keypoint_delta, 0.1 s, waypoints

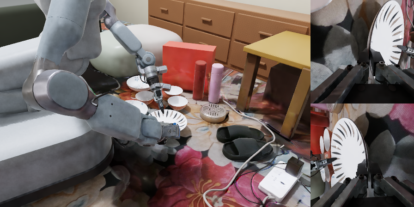R 52 701 870, 25 64 73, 1 75 -66, 5. L 41 704 1050, 29 65 -70, 10 -75 -65, 5. Camera 758, 0 53 85, 100 0 0

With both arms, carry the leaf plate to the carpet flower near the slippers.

R509502472507504495506497501 L506501470494506503496498497
